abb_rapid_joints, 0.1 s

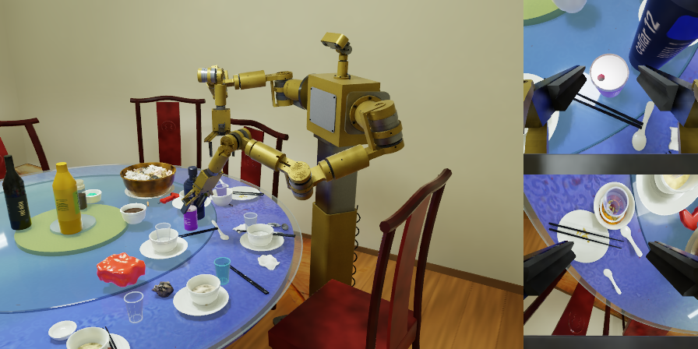R joints -7 62 33 -82 78 119 -11, 407 -256 211, 0 0 -100, 97 -25 0, 89. L joints 20 84 -37 -55 -56 70 7, 624 64 120, 29 -50 -82, -86 -50 0, 68. Camera 931 1744 877, -32 -88 -34, -94 34 0
T_ROB_R: MoveAbsJ [-7.2,62.3,33.1,-82.3,78.0,119.4,-10.6], vmax, fine, tool0;
T_ROB_R: g_MoveTo 89.5;
T_ROB_L: MoveAbsJ [20.0,84.3,-36.8,-55.2,-56.2,70.2,6.9], vmax, fine, tool0;
T_ROB_L: g_MoveTo 68.5;

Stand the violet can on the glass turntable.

T_ROB_R: g_MoveTo 90.9;
T_ROB_L: MoveAbsJ [17.4,82.0,-38.5,-61.2,-57.2,75.9,3.6], vmax, fine, tool0;
T_ROB_L: g_MoveTo 72.0;
